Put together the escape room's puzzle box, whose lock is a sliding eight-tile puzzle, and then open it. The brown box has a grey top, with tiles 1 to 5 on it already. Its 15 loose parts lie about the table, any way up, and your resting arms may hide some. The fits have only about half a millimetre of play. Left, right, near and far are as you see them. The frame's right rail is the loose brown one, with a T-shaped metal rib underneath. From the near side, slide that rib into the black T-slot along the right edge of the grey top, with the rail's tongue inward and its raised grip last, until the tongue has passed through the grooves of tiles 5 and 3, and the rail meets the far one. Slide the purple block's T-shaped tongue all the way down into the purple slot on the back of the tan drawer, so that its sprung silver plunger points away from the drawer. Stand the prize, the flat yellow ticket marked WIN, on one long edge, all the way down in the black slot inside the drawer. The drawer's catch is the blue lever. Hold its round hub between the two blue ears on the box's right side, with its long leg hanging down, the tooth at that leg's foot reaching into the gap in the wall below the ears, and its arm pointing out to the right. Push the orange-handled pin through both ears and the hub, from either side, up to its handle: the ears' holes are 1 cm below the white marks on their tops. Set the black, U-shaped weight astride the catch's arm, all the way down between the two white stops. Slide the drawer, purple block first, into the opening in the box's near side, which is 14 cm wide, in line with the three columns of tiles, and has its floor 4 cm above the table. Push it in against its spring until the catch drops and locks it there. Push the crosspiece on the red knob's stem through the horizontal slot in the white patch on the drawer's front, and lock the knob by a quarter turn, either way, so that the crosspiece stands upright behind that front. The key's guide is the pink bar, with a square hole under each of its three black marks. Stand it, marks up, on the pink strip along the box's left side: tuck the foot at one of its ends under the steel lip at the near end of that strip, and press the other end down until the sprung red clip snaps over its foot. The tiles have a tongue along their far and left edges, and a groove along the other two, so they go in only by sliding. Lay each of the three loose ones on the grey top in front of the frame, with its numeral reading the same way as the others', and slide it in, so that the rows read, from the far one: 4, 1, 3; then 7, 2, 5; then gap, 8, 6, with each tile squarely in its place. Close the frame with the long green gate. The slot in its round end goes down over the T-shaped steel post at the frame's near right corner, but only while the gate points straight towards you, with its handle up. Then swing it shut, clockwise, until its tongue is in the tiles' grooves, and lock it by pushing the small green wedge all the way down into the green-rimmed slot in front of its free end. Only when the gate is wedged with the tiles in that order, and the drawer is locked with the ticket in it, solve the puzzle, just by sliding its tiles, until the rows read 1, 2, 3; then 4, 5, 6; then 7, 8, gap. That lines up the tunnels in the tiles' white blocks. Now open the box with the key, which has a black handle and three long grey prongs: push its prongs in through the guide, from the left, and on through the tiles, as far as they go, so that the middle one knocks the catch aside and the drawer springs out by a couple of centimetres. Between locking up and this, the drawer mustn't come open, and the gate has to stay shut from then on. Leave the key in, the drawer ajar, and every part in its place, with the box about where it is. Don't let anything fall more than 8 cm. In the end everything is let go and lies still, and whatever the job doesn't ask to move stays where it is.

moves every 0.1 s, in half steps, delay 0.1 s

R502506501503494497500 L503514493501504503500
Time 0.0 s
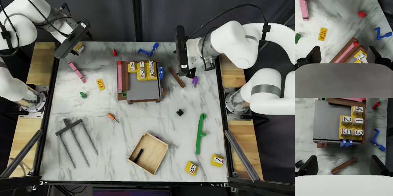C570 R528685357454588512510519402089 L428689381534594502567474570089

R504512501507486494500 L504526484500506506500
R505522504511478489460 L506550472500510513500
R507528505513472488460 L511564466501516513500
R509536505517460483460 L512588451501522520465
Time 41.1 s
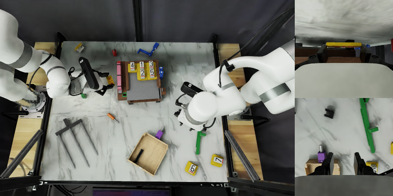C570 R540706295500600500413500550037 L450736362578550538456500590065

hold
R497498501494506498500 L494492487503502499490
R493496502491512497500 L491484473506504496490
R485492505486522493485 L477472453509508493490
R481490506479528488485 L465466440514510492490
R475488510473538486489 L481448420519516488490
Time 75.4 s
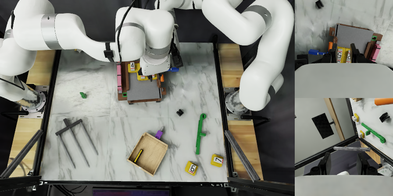C570 R533689354526528408466413464047 L505676334501600501404501471026

R517518436550494469500 L495512370499470502500
R520520439551496472500 L493516371500470500500
R525520445553498477500 L488518372500472500500
R526520448556498482500 L479518373499472502500
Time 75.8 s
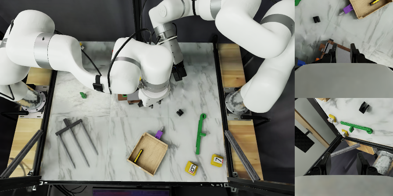C570 R536694342538554425449444435047 L504678307501600501415501448026

R524518453555502489500 L474518375500470500500
R522518457556504493500 L470520376500470500500
R523518462558508500500 L464524378499472502500
R520516463557510506500 L462528379499472502500
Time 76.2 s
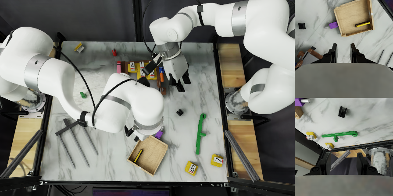C570 R539699334541578452442481421047 L499682281500600501430501429026

R516516463554512516500 L463550388499474502500
R510518463551512523500 L464566395498476499500
R503528458544516531500 L468594420499482502500
R494540453537516537500 L471612440500488504500
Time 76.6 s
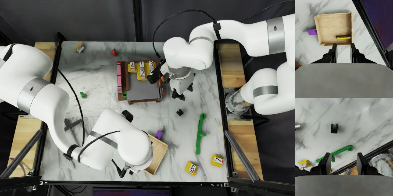C570 R540702328524596484433504426047 L493692258501600499446500416026

R499574457524512532500 L479628471500492504500
R500600460514506526500 L483636489
R516610480507502509500 L483624504
R525606496 L480610508
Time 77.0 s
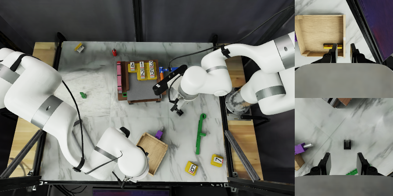C570 R537717320499600499426499433047 L490717252501600499450500414026

R520584503 L485578507
R520562503 L485560505
R511540500 L493538502
R509530499 L495528502
